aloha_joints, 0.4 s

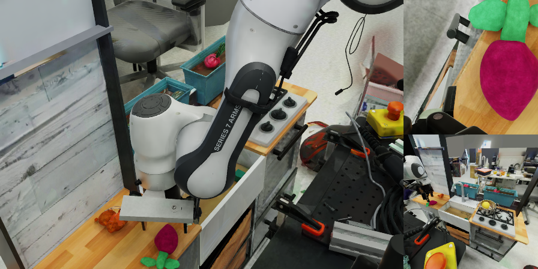R joints 15 56 9 -101 -21 156 96, 555 261 175, 0 0 -100, 84 54 0, 89. Camera 123 691 944, 47 -61 -63, -79 -61 0
[0.269, 0.972, 0.150, -1.769, -0.362, 2.722, 1.672, 0.99]

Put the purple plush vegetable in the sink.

[0.286, 1.109, 0.131, -1.656, -0.363, 2.745, 1.668, 0.83]
